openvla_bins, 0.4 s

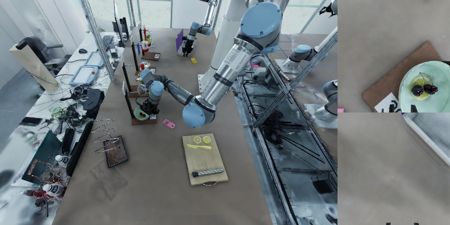R 185 -634 1610, -24 72 65, 84 -18 52, 33. L -143 0 1094, -26 47 84, -82 -57 7, 25. Camera 996, 2 -59 -80

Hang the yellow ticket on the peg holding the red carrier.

173 126 131 127 170 128 94 128 128 128 128 128 128 76
